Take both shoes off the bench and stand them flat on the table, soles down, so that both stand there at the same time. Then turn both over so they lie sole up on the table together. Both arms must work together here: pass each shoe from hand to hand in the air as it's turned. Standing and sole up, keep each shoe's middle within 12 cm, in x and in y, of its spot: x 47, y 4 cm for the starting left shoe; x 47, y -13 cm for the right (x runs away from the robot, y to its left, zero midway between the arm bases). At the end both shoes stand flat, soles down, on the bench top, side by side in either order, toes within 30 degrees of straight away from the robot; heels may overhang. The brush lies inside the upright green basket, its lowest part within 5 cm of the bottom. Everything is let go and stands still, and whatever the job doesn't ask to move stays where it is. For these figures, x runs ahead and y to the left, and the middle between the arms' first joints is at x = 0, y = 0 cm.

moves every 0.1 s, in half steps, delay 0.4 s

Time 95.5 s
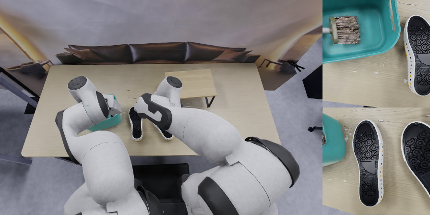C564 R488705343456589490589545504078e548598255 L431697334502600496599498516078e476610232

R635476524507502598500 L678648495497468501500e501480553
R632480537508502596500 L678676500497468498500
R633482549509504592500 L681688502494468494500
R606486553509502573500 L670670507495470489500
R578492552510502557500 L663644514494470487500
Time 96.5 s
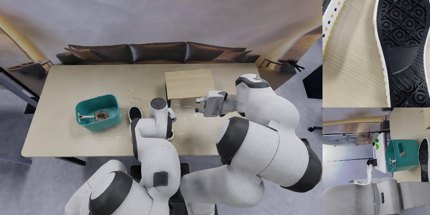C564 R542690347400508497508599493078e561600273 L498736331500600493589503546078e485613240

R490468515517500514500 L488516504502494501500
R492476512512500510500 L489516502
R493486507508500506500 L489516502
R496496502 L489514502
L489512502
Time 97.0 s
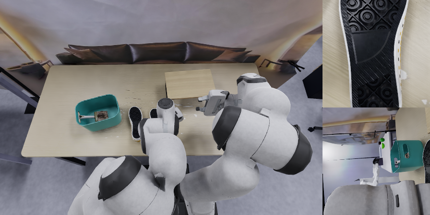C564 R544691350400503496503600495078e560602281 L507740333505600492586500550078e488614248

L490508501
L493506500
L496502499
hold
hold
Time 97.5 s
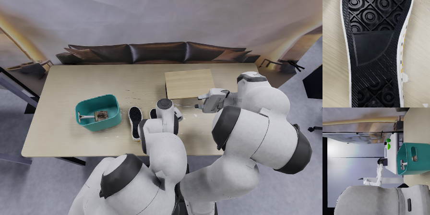C564 R542688351400500496500600500078e560602281 L507741333505600492585500553078e488615249

hold
hold
hold
L508510503
L516522508
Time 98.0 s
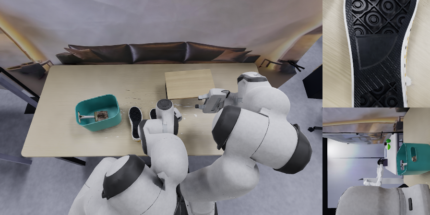C564 R543688351400500496500600500078e560602281 L506742333504600492585501553078e489615248

L516550505
L513572506
L507580507
L503580509
L502562508
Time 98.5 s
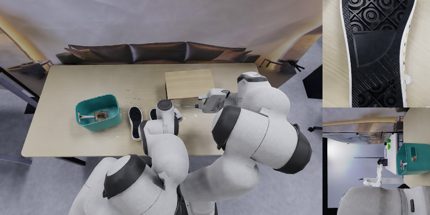C564 R543688351400500496500600500078e560602281 L507743333505600492585500552078e491616249

L500546507
L504526508
L504514508
L508506510
L508502510
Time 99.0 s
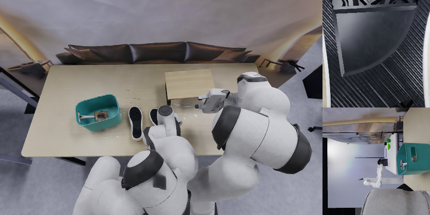C564 R543688351400500496500600500078e560602281 L507756331504600492585501553078e498623252

L508502510
L508502510
L506500509
L506500506
hold
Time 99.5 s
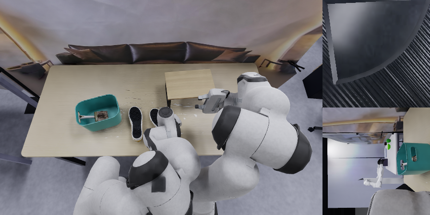C564 R543688351400500496500600500078e560602281 L507759331503600492585501552078e501626253

hold
hold
L498500499500500500460
L498500499500500500460
L498500499500500500460
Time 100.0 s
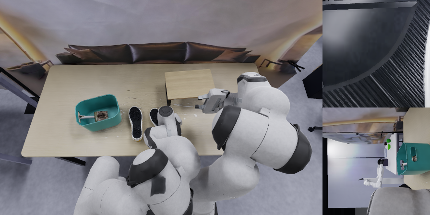C564 R543688351400500496500600500078e560602281 L508759333505600493585500552078e501626254

L498500499500500500460
L498500499500500500460
hold
hold
hold
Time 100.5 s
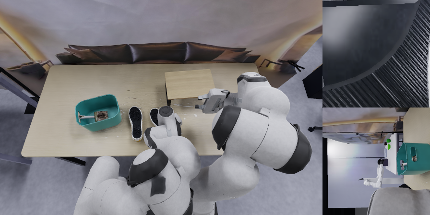C564 R543688351400500496500600500078e560602281 L508759332504600492585500552067e500626253

hold
L498490499
L498480499
L498434499
L498388499
L502340494
L505314482494496494490
R499498502 L503314478494498484490
L497368472492498483490
R497498501 L490376475493500478490
R471500512 L487370487500504464490
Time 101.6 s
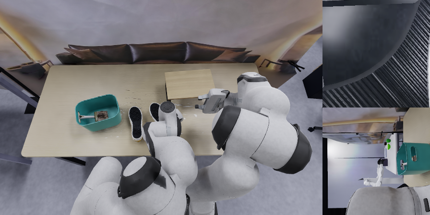C564 R543688351400500496500600500078e560602281 L508744336502600497586500550067e495621247

R444500523 L488342504510510449490
R400502542503500499500 L490336515518516433490
R365502552 L490344519522518426490
R373502548 L488390518524520424490
R394504538 L488432518525520423490
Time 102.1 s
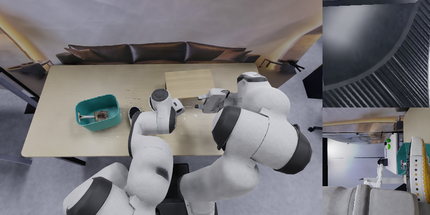C564 R542688352400499496499600500078e559602281 L509714336518598499586484549067e475608236

R440504522 L488472518523520422490
R474502514 L488498521521522421490e433462583
R494502508 L491508525520522419490e430458617
R500502507 L493512532521522418490
R498502506 L496512536522522416490
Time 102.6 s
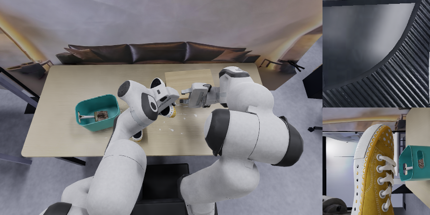C564 R522688359400500494500600501078e555602282 L508689343562577511571438533067e462605229

R498502506 L498512539522522416490
R499502504 L497514537519520424490
L498512539516518432490
L500510533509514451490
L502508526502510468490
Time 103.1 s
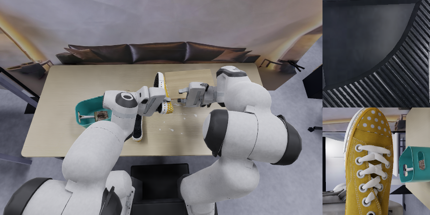C564 R520688360400500495500600501078e555602282 L506686347593536511535407511067e452600243

L504506515499508480490
L505502503496506488490
L504500498497506491490
L503502495496506492490
L501504496494504494490
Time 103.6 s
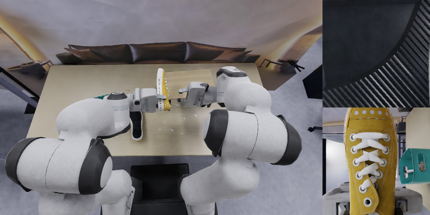C564 R520688360400500496500600501078e555602282 L505688352600504506505400499067e444599265

L499506497495504497490
L498506499
hold
hold
hold
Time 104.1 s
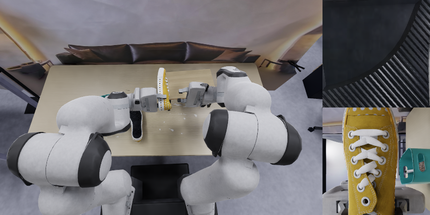C564 R520688360400500496500600501078e555602282 L505687352600500505500400499067e443600268

hold
R488498504
R477498506
R446498505
R418498501
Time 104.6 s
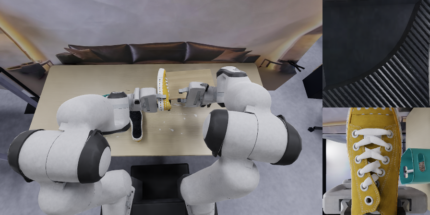C564 R520688360400500496500600501078e555602282 L505688353600499504499400501067e443600270

R404500497
R401498490
R420496490
R441494492
R466492494
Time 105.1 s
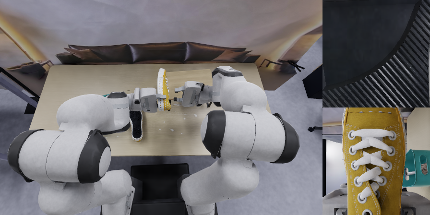C564 R513689362400500496499600501078e553602282 L505688352600500503500400500067e443600270

R482492495
R491492496
R495492497
R495494497
R495494497
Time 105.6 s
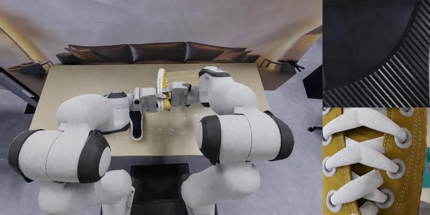C564 R500689361400500495500600502078e550602281 L505688353600500503500400501067e443600270

R498494496
R499496497
hold
hold
hold
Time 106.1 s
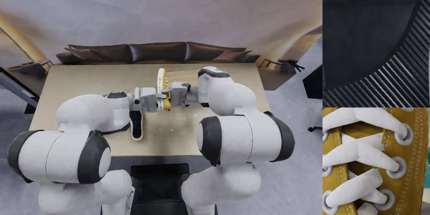C564 R499689361400500496500600501078e550602280 L505688353600500503500400501067e443600270

R502500501501500498460
R502500501501500498460
R500502500501500498460
R500502500501500498460
R500502500501500498460
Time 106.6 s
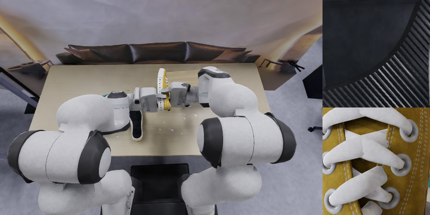C564 R499688360400500496500600501074e551601279 L505688352600500503500400501067e443600269

hold
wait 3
L500500500500498500514
L500500500500498500512
L500500500500498500512
L500502500500498500505
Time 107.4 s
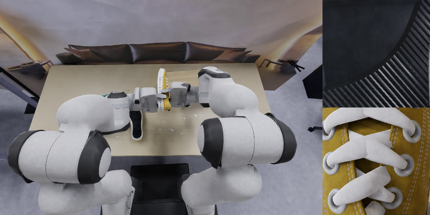C564 R499688360400500496500600501070e551601279 L505688352600500503500400501067e443600269

R499492497
R501494498
R501494498
R501494498
R501494498
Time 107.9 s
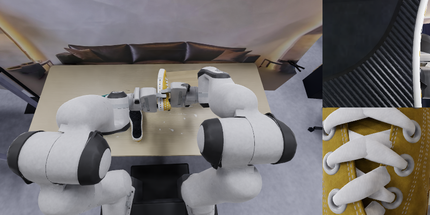C564 R499689361400502497502600501070e551601279 L505687352600500503500400501078e443600269

R501494498
R502496501
L496502502
L492502502
L453502498
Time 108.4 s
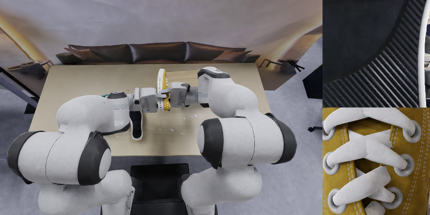C564 R499689360400501497501600501070e551601279 L505688352600500504500400501078e443600269

L416502497
R503502502 L376502492499502504500
R503502502501498496490 L350500487500502507500
R524504511500498481490 L370500476497502527500
R546506521502498465490 L398498469494504546500
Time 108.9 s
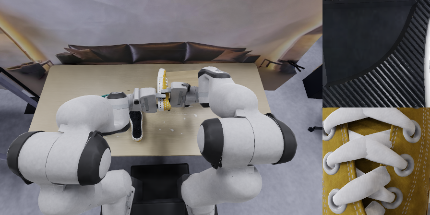C564 R499688360400500496500600501070e551601279 L503688352600500505500400501078e443600269

R576506538503500442490 L434496459489504567500
R598498548502504427490 L453496455488504583500
R610490556502506417490 L457506452487500592500
R614484556504506414490 L458520451488498595500
R613486558505506412490 L454566450489496596500
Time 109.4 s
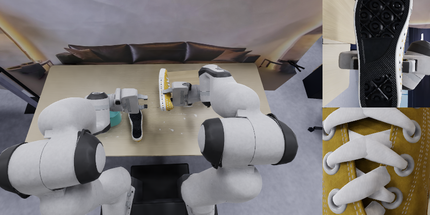C564 R504691362401514493513599504070e552601277 L480690350599516504515401503078e442599261

R610490558505506412490 L451610451489496596500
R607494559505508412490 L449652454488498595500
R606496561506508411490 L446678455486498594500
R605504562506508411490 L445686459487498592500
R604508564508506412490 L448686466486500589500e481492619
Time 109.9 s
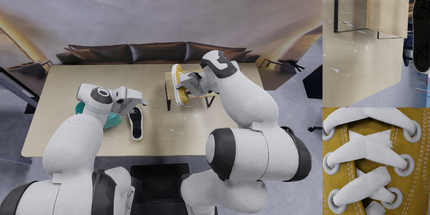C564 R525691370419559493558581508070e555599271 L474694344579561501561421509078e452599244

R600548563509506417490 L457662474488500580500e465492640
R596588566510506420490 L469640482488502569500
R570622558508506438490 L486596496492500545500
R545642549505506456490 L498562506496500524500
R516618534507506476490 L507534512499500509500
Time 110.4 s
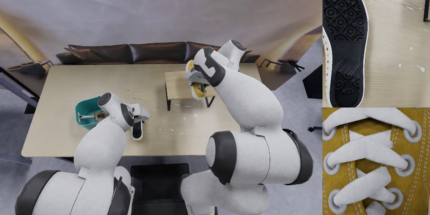C564 R549692378465594496593535511070e554599270 L464726334528596496595473515078e457600247

R501586524506504487490 L507516514
R492544519507504493490 L509506515
R490514515509506497490 L509500515
R488498514508506498490 L509500515
R488494514508506498490 L509500515
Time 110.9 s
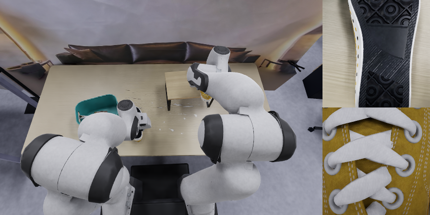C564 R562712385497600497599503511070e551602282 L460741330501600491599500515078e451600264

R487496513508506498490 L507500514
R487496513508506498490 L507500512
R489496509507504500490 L503502507
R492498504
hold
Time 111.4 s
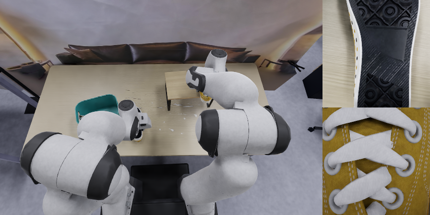C564 R563716386499600497599501511070e551603286 L461741331500600491599501515078e450600265

hold
R501500496
R501500496
R499500494
R498498496
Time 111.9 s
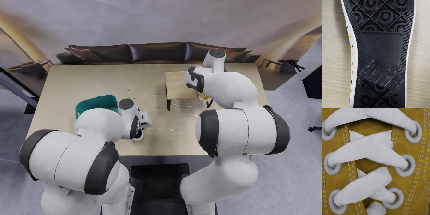C564 R561715388500600500600500509070e550603286 L461742333501600491599500515078e449600267

R498498496
hold
hold
hold
hold
R500504500 L504510505
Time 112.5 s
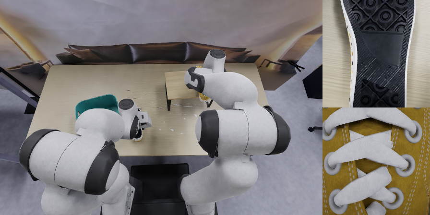C564 R561716387499600500600501509070e550603285 L461742332502600491599500515078e449600267

R500510500 L507522512500502500500
R500518500 L509550508
R500524500 L511576502497500493500
R501524503 L513588499495496489500e389550642
R499522504 L515594496493494486500e408558643
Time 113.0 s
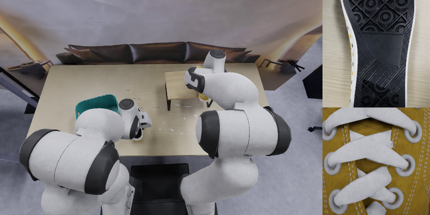C564 R561715387499600500600501509070e551603285 L461742333500600492599501514078e448600269

R500518507 L515582488492494487500
R501514510 L513564487492496490500
R501512510500500500514 L510540492496498495500
R501512510500500500509 L506522499
R501512510500500500509 L502512504
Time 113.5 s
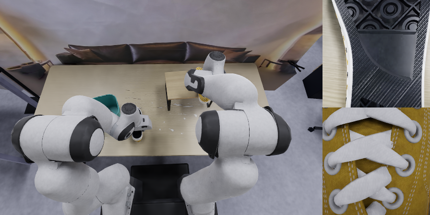C564 R561717385499600500600501509070e551603285 L460752333499600494599502512078e436604282

R500510507497500501506 L501506506
R501506506 L501506506
R499502504 L499506504
R499466502 L501506503
R500430500 L502506501
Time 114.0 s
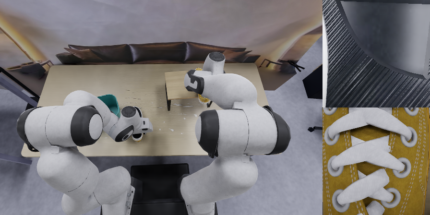C564 R561718386500600501600500509077e550603285 L462757331502600492599499513078e432608291

R494378491497500508500 L502506501
R489334481497500512500
R468320457495500533500
R453322438495500552500
R436368419494500570500
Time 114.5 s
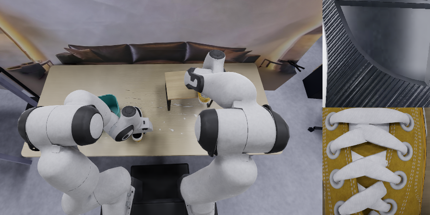C564 R561715388499600501600501509077e551603285 L462758331501600492599500514078e432609292

R433414410494498582500
R430458406493498587500
R429486405494498589500
R425498403494498589500
R421496402494498589500
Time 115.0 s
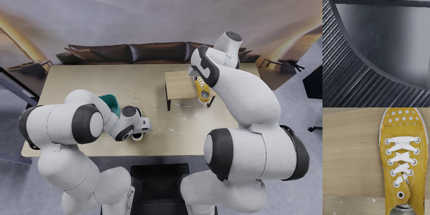C564 R552687383473596499596527507077e554599270 L462759331502600492599499514078e432609293

R419492401495498590500
R418486403497500592500 Le489500498
R418484403497500592500 Le489500498
R419484405497500592500
R426484413498500583500
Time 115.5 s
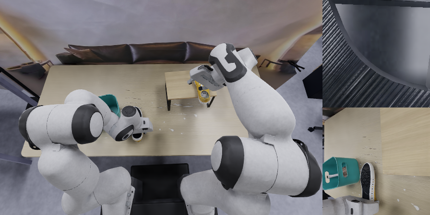C564 R539684370426567496567574503077e557599264 L462759331502600492599499514078e432609292

R434488423499500574500
R454492443501500553500
R470492461500498536500
R485492476503498521500
R491490485503498514500
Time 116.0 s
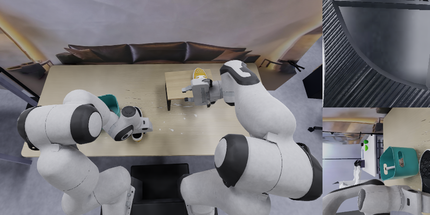C564 R525682356402519496519598499077e559599264 L462758332502600492599499514078e431609292

R494490487502498511500
R494490487501498510500
R494490484502496508500
R494494487503498507500
R497496491
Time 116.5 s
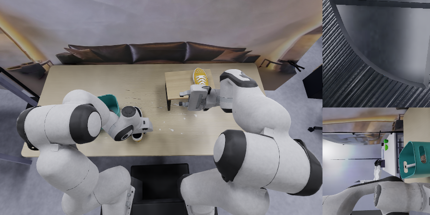C564 R521682352400504497504600499077e559599267 L462758331502600492599499514078e431609292

R499498494
hold
hold
L500500500500500500460
L500500500500500500460
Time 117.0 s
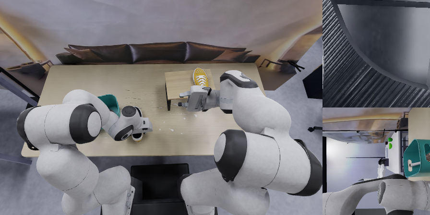C564 R520681350400500496500600500077e559599267 L462758331502600492599499514078e431609292

L500500500500500500460
L500500500500500500460
L500500500500500500460
hold
hold
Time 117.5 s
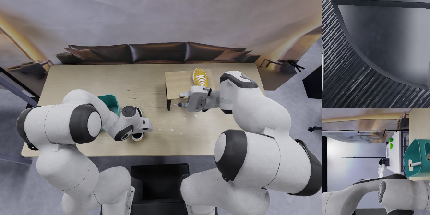C564 R520681350400499496499600500077e559599267 L462758331502600492599499514067e431609292

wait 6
R489502505 L500488500
R478502507 L500478500
R437502523497500501500 L505434503500500493490
R396504537 L504390508503500485490
R369506545495498497500 L503340517507502464490e438440308
R357512549493496496500 L498304518513504448490e349468275
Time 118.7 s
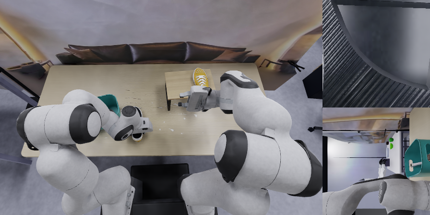C564 R520680350400499496499600501077e559599267 L462758331502600491599499514067e430609292

R392514544492496494500 L500272519515504426490e275512253
R429514539492498494500 L510234533519502402490e218560237
R467514531493500496500 L523188556524500380490e180608226
R490512527495500497500 L534144580533498359490e165654223
R497510519495500497500 L537110596539494346490e170696234
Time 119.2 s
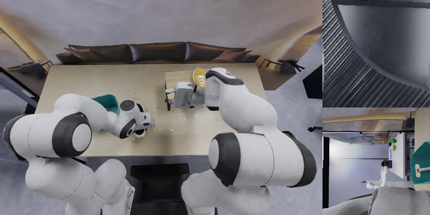C564 R501679355400498496497600501077e556599268 L467748333510599489598491515067e425606282

R498508518495500497500 L532094600544492340490e197732262
R496508517495500497500 L528132588545492341490e237758324
R496508517495500497500 L536194562541498347490e280776401
R497508515 L550290533533504356490
R495508511 L562374515525510368490
